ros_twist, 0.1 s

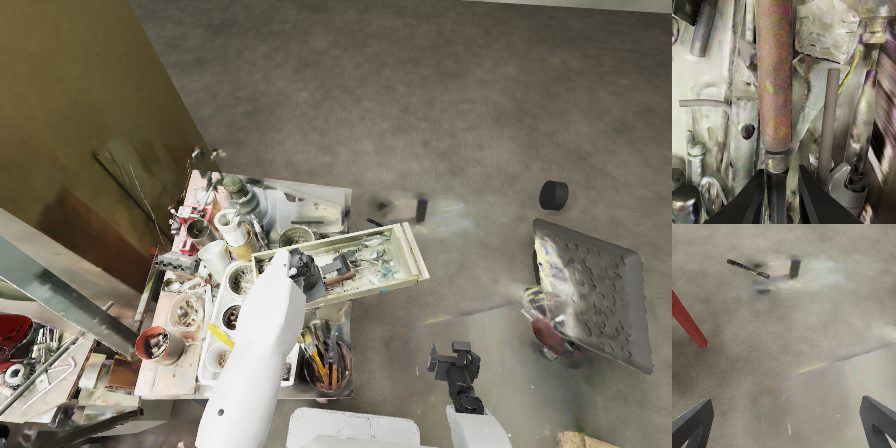R 368 -247 21, 81 -2 -59, 0 -100 4, 89. L 443 149 242, 16 -17 -97, -90 -43 -7, 20. Base. Head 6 59. Camera 155 64 1059, 51 5 -86, 10 -100 -1

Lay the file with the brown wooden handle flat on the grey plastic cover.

right_twist: {linear: {x: 0.000, y: 0.000, z: 0.000}, angular: {x: 0.00, y: 0.00, z: 0.00}}
right_gripper: {position: 0.089}
left_twist: {linear: {x: 0.000, y: 0.000, z: 0.000}, angular: {x: 0.00, y: 0.00, z: 0.00}}
left_gripper: {position: 0.017}
cmd_vel: {linear: {x: 0.000, y: 0.000}, angular: {z: 0.00}}
head: {pan: 0.00, tilt: 0.00}
